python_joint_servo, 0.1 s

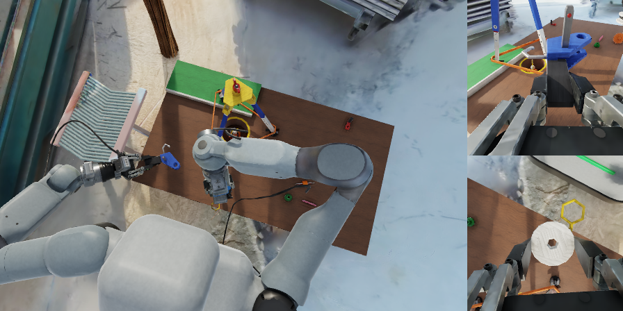R joints -139 -78 95 110 9 30 -70, 241 1 380, -23 -13 -96, -50 86 0, 51. L joints -40 29 114 -114 -42 -23 37, 284 256 381, 55 -75 -36, -82 -57 -6, 24. Camera 115 -83 1541, 23 7 -97, 30 -95 0
right.servo_j([-2.422, -1.361, 1.660, 1.924, 0.159, 0.518, -1.218])
right.gripper.move(0.051)
left.servo_j([-0.696, 0.501, 1.997, -1.992, -0.740, -0.393, 0.645])
left.gripper.move(0.024)

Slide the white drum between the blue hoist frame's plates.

right.servo_j([-2.420, -1.355, 1.665, 1.935, 0.154, 0.520, -1.213])
right.gripper.move(0.010)
left.servo_j([-0.712, 0.365, 2.047, -2.009, -0.740, -0.404, 0.585])
left.gripper.move(0.000)
